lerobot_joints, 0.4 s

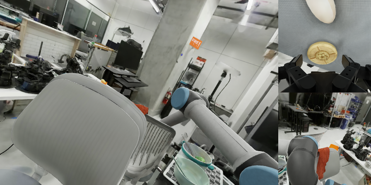R joints -214 -8 62 -118 -87 6, 614 -227 -167, -33 29 -90, -65 -76 -1, 85. Camera 305 605 520, 46 -85 -24, -75 -52 41
{"j1.pos": -213.5, "j2.pos": -8.1, "j3.pos": 61.8, "j4.pos": -118.0, "j5.pos": -86.8, "j6.pos": 6.0, "grip.pos": 100}

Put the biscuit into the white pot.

{"j1.pos": -213.4, "j2.pos": -7.2, "j3.pos": 62.2, "j4.pos": -119.3, "j5.pos": -86.7, "j6.pos": 6.1, "grip.pos": 61}
